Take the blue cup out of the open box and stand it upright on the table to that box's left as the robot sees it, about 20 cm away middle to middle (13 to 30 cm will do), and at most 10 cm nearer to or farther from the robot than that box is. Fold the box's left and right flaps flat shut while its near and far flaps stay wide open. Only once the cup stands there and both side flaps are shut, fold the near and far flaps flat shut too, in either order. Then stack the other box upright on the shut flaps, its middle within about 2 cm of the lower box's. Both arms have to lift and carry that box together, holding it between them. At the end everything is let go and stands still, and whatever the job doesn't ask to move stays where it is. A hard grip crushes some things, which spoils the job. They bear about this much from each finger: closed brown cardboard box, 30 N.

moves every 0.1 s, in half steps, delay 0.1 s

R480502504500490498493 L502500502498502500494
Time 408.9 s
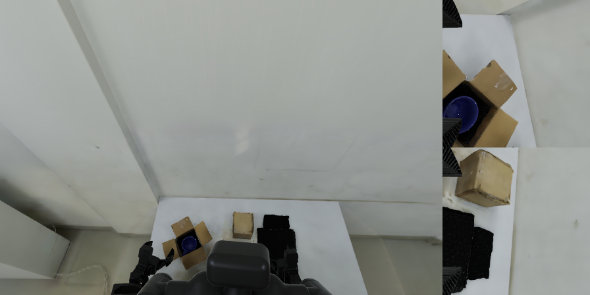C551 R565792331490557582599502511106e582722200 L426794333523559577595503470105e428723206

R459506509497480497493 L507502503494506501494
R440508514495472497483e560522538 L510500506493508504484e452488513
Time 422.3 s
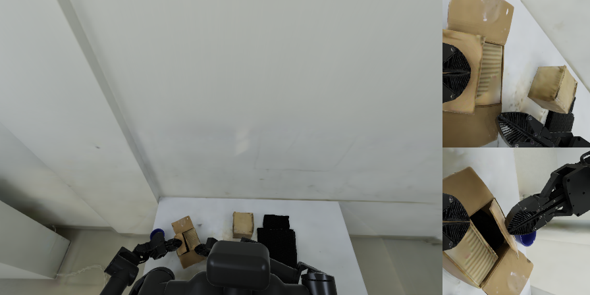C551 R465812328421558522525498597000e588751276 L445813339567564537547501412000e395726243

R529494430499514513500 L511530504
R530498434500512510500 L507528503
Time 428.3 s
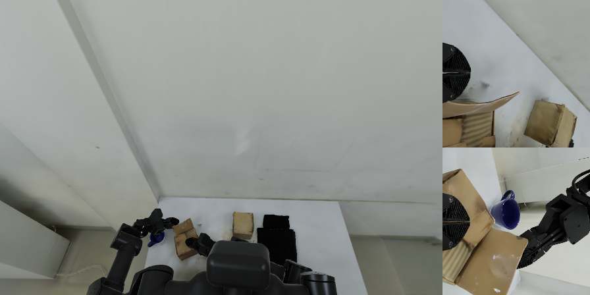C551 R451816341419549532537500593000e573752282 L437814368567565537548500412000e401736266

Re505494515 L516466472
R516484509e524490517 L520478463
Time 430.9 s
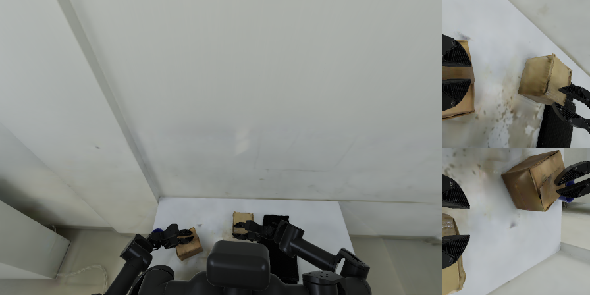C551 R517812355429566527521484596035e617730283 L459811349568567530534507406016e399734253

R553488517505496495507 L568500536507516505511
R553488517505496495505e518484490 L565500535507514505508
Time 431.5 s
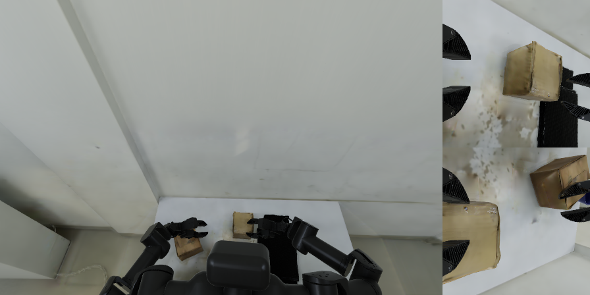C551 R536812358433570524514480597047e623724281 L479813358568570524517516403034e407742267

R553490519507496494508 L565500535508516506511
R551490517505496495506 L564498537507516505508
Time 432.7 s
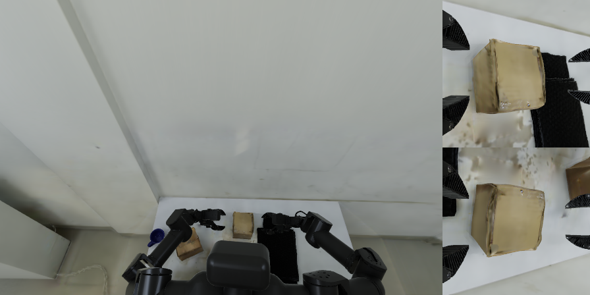C551 R557815366439575524507475597060e624721283 L503816370565574516495525403058e422747287

R487498513 L514494507502504500500
R486496511 L514498507
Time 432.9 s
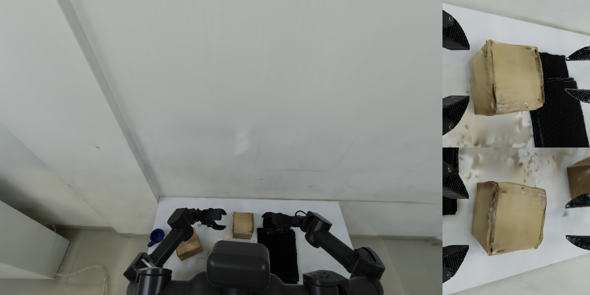C551 R557816367439575524508475597060e624722284 L504816371565574515494525403059e423747288

R485494507 L510496506
R485492505 L505494503
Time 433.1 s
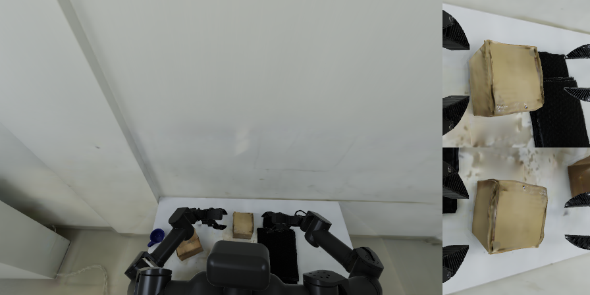C551 R557817367439575524508475597060e623722284 L505816371565574515493525403059e424747288

R484492504 L501494504
R486492503 L501494504
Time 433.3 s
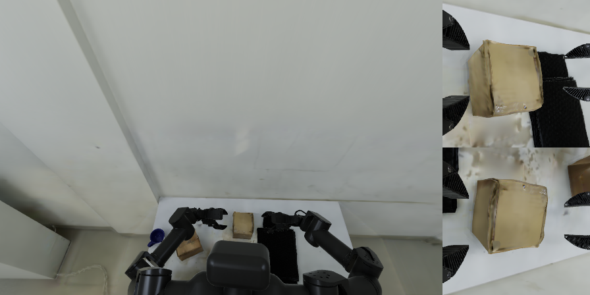C551 R557817367439575524508475597060e623723284 L505816372565574515493525404059e424747289

R486490503 L502494502
R486490503 L502496502
R488492503
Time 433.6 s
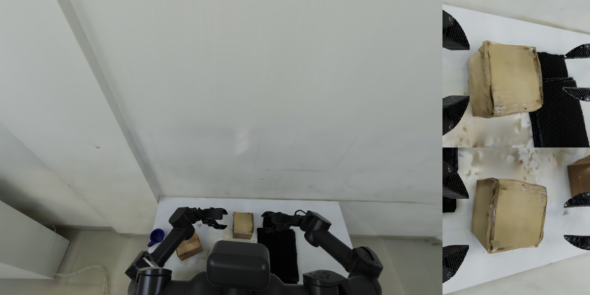C551 R557816368438575524508475597060e623723285 L505816372565574515493526404059e424747289

R492496500
R496498501
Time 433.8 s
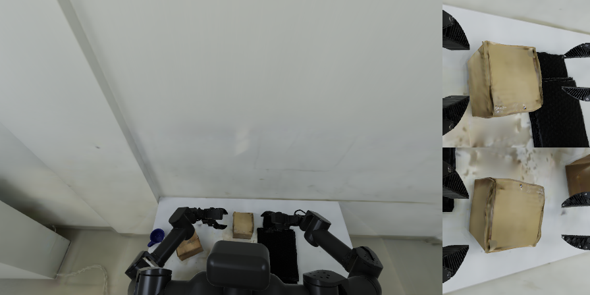C551 R556816368438575524507475597060e623723285 L506816372565574515493526404059e424747289

hold
hold
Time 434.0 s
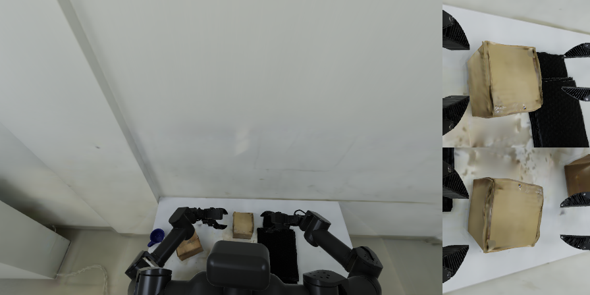C551 R556816368438574524507475596060e623723285 L506816372566574515493526404059e424747289

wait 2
R492526500 L508526498
R482550500 L518550498
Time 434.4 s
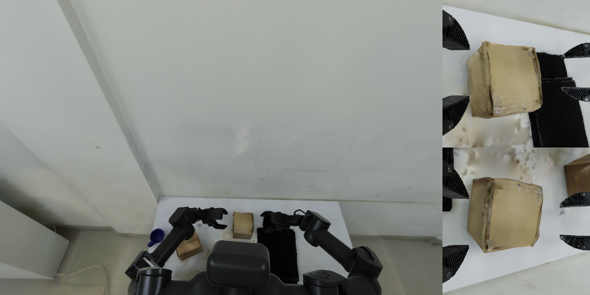C551 R555816368437574524507474596060e622723285 L506816372566574515493526404059e425747289

R477568497 L521568493
R479572497 L521572495500502502500
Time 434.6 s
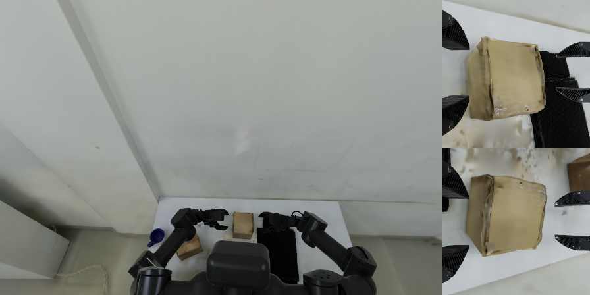C551 R553822368437574525507474596060e619726287 L508822372566573515493526404059e428748290

R487552497500502498500 L512552497
R485532497 L514534497
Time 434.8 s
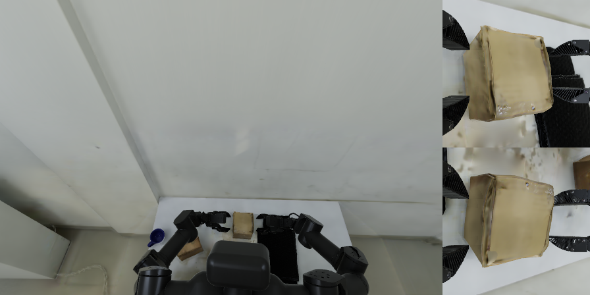C551 R550828368437574525507474596060e615730288 L511828371566574515492526404059e431748292

R479526499 L520526500
R477518499 L523516495
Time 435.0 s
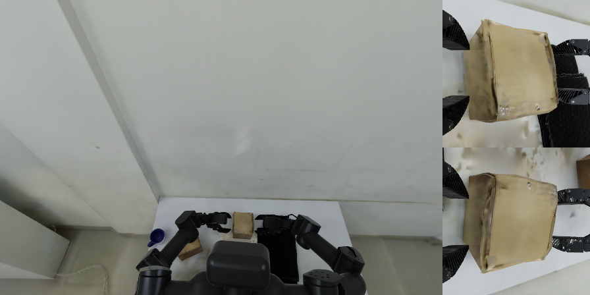C551 R549831368438574525508474596060e613732289 L512831372566574515493526404059e433748293

R482510500 L520508496
R492504500 L510502500
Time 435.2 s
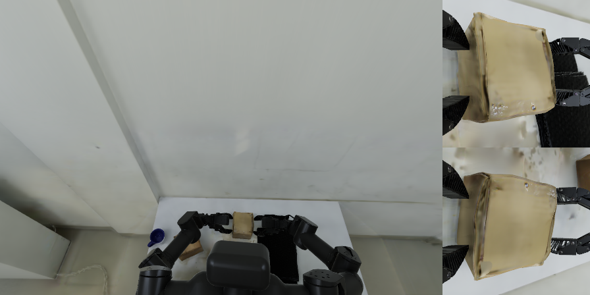C551 R547832368438574525508474596060e611733289 L514832371566574515492526404059e435749293

R494500499 L507502496
R493484497 L507486496
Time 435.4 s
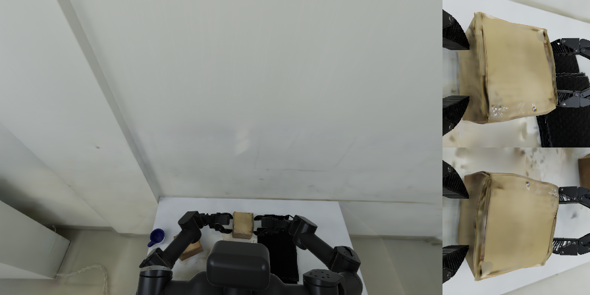C551 R547833368438575525508474596060e611733289 L514832371565574515493526404059e436749293

R493470497 L507470496
R492454500 L505456497e476496495
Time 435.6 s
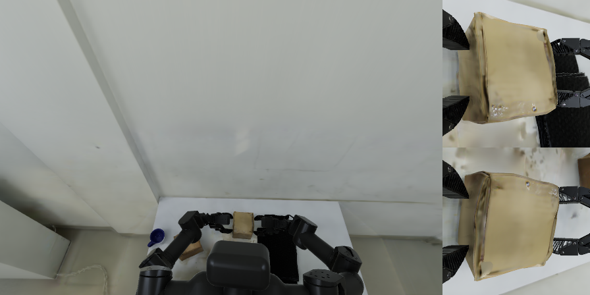C551 R547831368439575525508474596060e612732289 L514831371565575515492526404059e435749293

R492446500 L506450499e474494496
R492432500 L506436499
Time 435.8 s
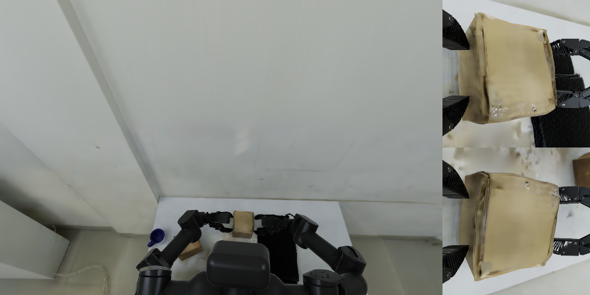C551 R547827368439575525508475596060e615730288 L514827371565575515493526404059e432748292

R492422502e532476480 L508424498
R493430504e525480482 L506434499
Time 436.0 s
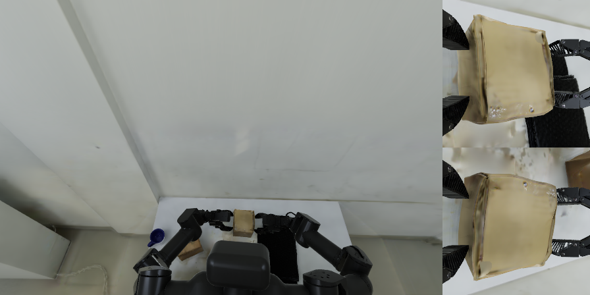C551 R547820368439575525508475596060e618727286 L514820371565575515492526404059e430748291

R492444502 L507448496
R494470499 L507474494
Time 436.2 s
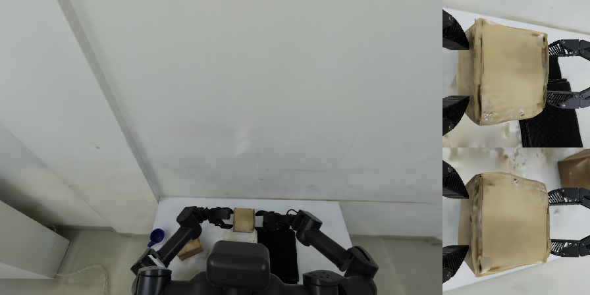C551 R547814368439575525508474596060e621725285 L514814372565575515492526404059e428747291

R492486500 L505490495
R492494500 L505498495
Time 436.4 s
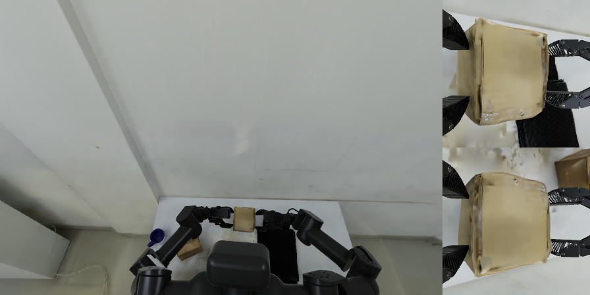C551 R547812368439575525508474596060e622724285 L514811372565574516492527404059e428747291

R492494500 L505498495
R494496499 L505500495
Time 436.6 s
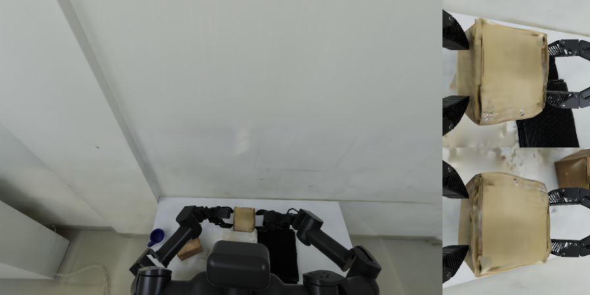C551 R547812368439575525508474596060e622724284 L514811372565574516493527404059e427747290

R494496499 L505500495
R494496499 L505500495
R494496499 L505498497
R494496499 L505498497
R494496501 L503498497
R494496501 L503498497
R496496499 L505500497
R496496499 L505500497
R494498499 L503500497
R494498501 L503500497
R496498501 L505500497
R496498499 L505500497
R494498499 L503500497
R485492499 L501494494
R477486497 L496488493
R453472492495494503500 L474474483494496499500
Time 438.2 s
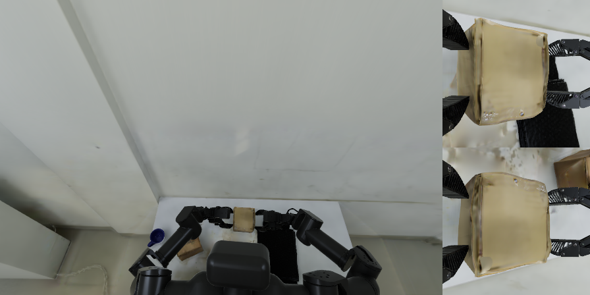C551 R546812368439575525508475596060e622724285 L513811371565575516493526404059e427747290

R436458490490490502500 L454462476489492498500
R420448491490486502500 L439454475487488497500
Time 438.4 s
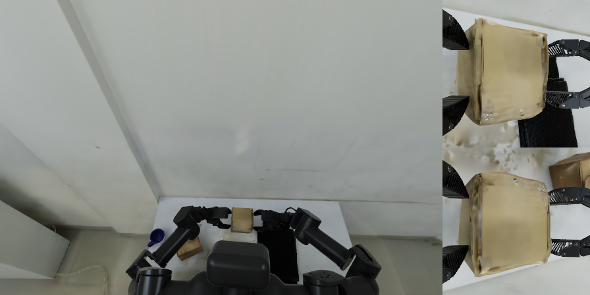C551 R542809367439576521506478597060e621724286 L510808369564575514495523403059e424747288

R413446489488486503500 L432452472487488497500
R418450490490488502500 L437456473489490498500
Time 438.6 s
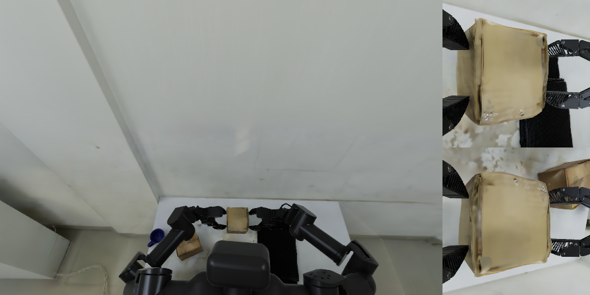C551 R535804366438577515502483598061e619724289 L502804367564576514499518402059e419746285

R424456490492488502500 L443460476489490498500
R439464491492490502500 L458468479491492498500
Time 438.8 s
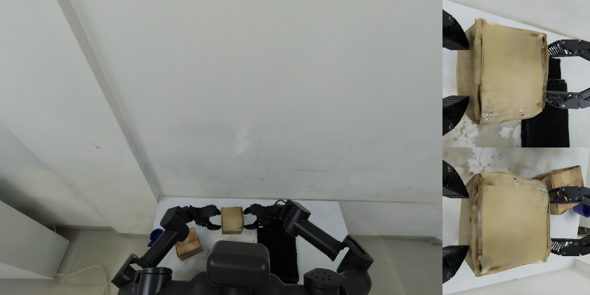C551 R528800365438578509498487599061e617725293 L495799364564576513504514401059e414744281

R436470490493490504500 L456474479494492499500
R427474486495488503500 L447476473493492497500
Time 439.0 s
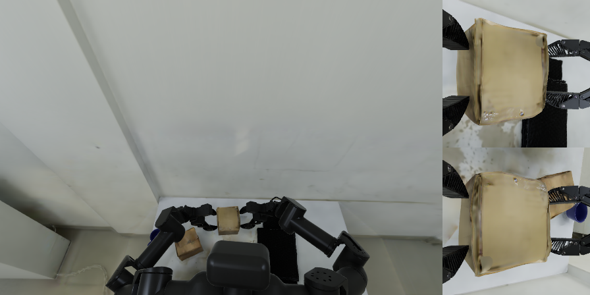C551 R523797364437578505495490599061e614725296 L490797363563576513507511401059e411742279

R431478487494488501500 L453480474493492497500
R431486485496488501500e460518523 L453488474496492499500
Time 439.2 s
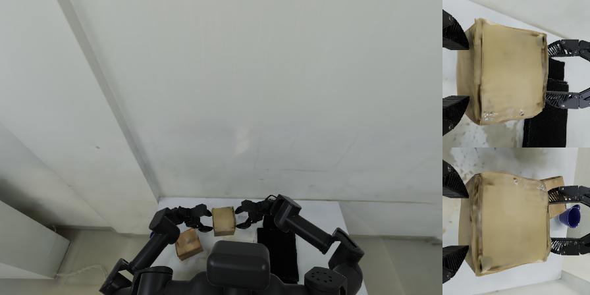C551 R516795363437578501492492599061e611726299 L484795360563577514511509401059e407741275

R426492482498488502500e455522520 L448492469498490498500
R430494481498490502500 L452496470498492498500
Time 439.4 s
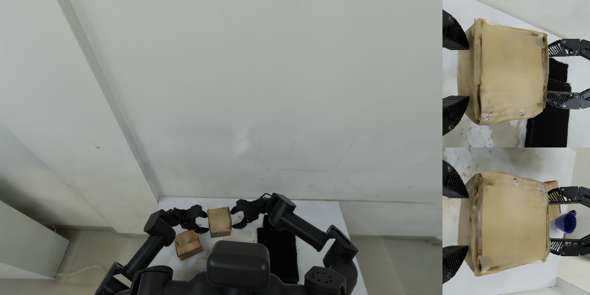C551 R510794361437578498488493599061e607728301 L478794358562577515514508401059e404739271

R432496479498488502500 L452496468500492498500
R425496478498486502500 L445496467499490496500
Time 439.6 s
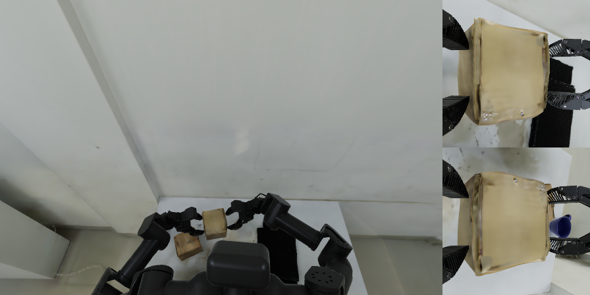C551 R504794360437578495484493599061e603729303 L472794355561577517518507402059e401737266

R432498479498488500500 L452498470497492497500
R432498480498488500500 L452496470500492498500
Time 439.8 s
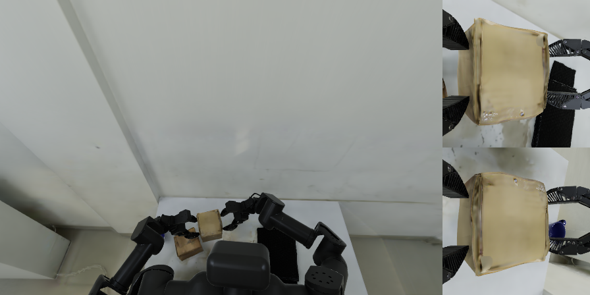C551 R498793358437578492480494598061e599730306 L466794352561577519522506403059e399734261

R425498478498488500500 L448494469500492498500
R432500479498490500500 L452496470498492498500
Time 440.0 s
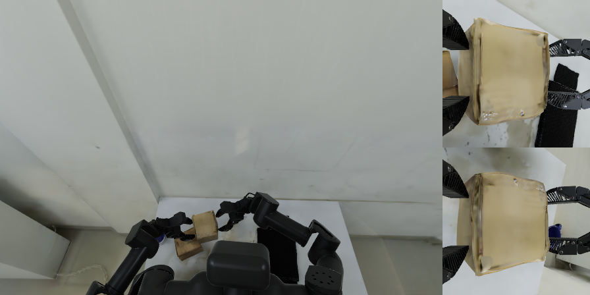C551 R492793357438578489477495597061e595731308 L460794350561577521526506404059e397732256

R432498479498488502500 L452496470500492498500
R425498478498486502500 L448494469499492496500
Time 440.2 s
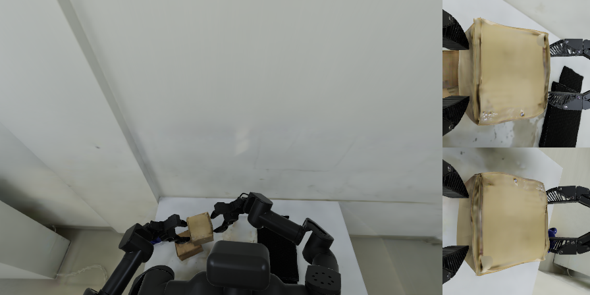C551 R485793355439578487473495596061e590731310 L454794347560577522529505404059e396730251

R432500479498488500500 L455496471499492496500
R440500481498490500500 L459498474500492498500
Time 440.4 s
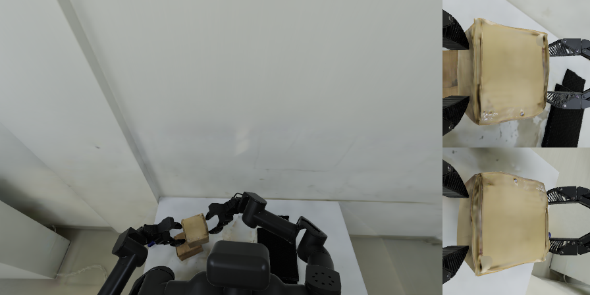C551 R479793353439578484469496595061e585731312 L448794344559577524532505405059e395728246

R445500484498490500500 L466500477500494498500
R451500484500492502500 L473500481500494498500
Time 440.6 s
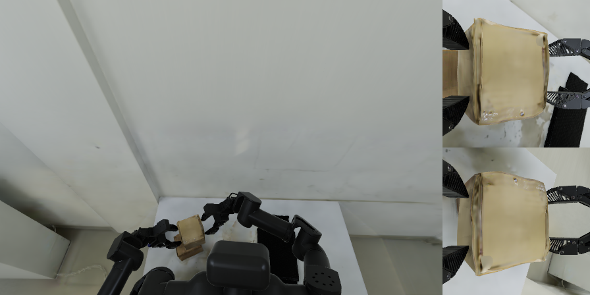C551 R474794352440578481467497594061e580731314 L443794342558577526535505407059e396727242

R458498487500494502500 L480498484
R469498489500494502500 L487496489499498496500
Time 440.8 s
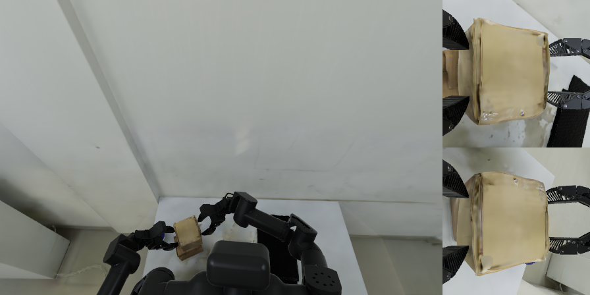C551 R470794351440578480465497593061e577731315 L440794340557577527538505407059e396726239

R475502491 L494500491
R479508490 L497504495
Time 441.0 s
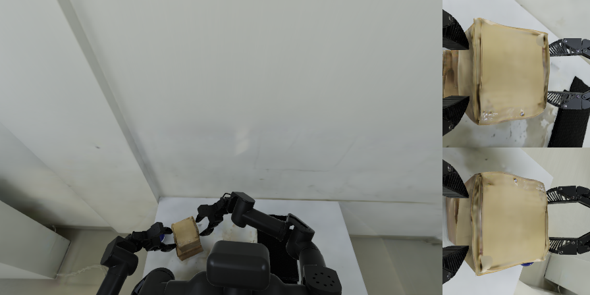C551 R468794350440578479463497593061e575731315 L438794339557577528539504408059e396725238

R479508490 L499506494
R481508490 L499506494
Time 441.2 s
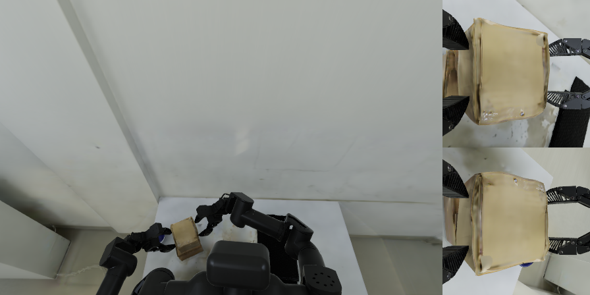C551 R467795350441578479463496593062e574731315 L437795339558577528539504408059e397725237

R482508492 L499506494
R482508492e489494507 L499504494
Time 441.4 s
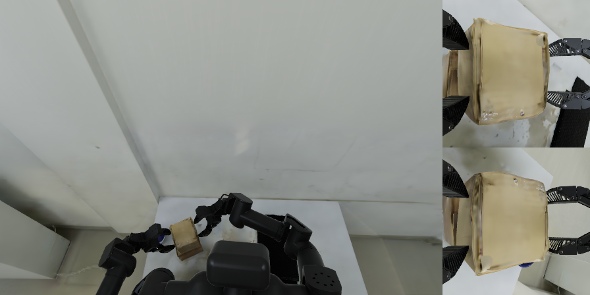C551 R466796350441578479463497593062e573732315 L436796338558577528539504408059e397725237

R482506492e490492508 L501504496
R488502494 L506500499
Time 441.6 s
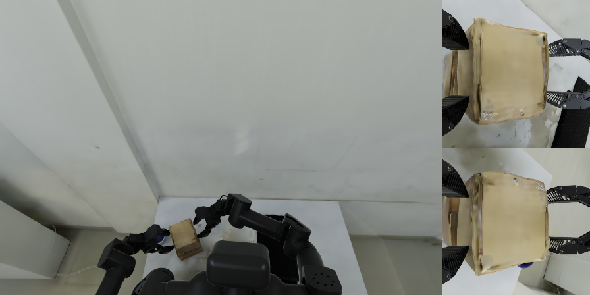C551 R465797349440578479463497593062e572731316 L435797338558577528539504408059e397725237

R490498494 L508498498
R491496496 L508496500
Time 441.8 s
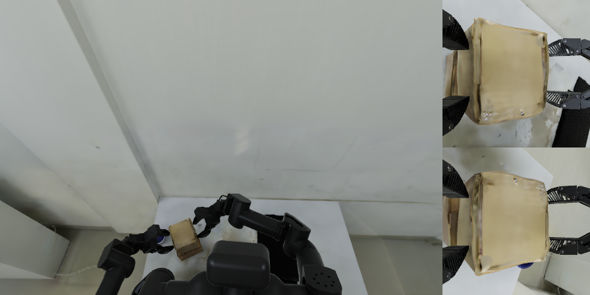C551 R465797349441578479463496593062e572731316 L434797338558577528539504408059e397725237

R491496496 L508496500
R490496494 L508496500
R490498494 L508496500
R491498496 L508496500
R491496496 L508496500
R491496496 L508496500
R491496496 L508496500
R491496496 L508496500
R490496494 L508496500
R490496494 L508496500
R491508496 L508506500
R491518496 L508516500
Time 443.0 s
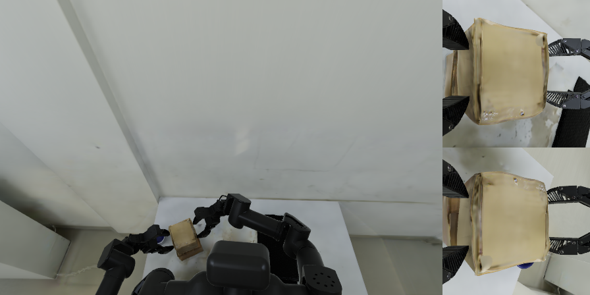C551 R464797349441578479463496593062e572731316 L434797338558577528539504408059e397725237

R493520495 L510520500
R492516494 L510516500
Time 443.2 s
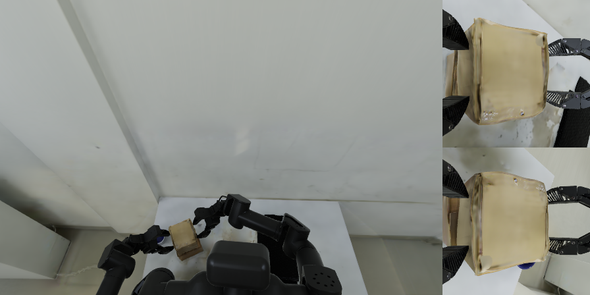C551 R464799349441578479463496593062e572731316 L434799338558577528539504408059e397726237

R491508496 L508508500
R491502496 L508500500
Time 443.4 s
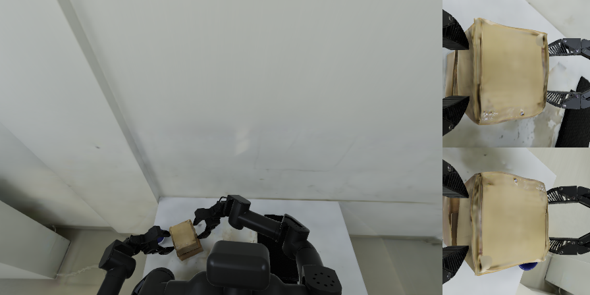C551 R465801349441578479463497593062e571732316 L434801337558577528539504408059e397726238

R500498498 L499498496
R509496502 L490498492
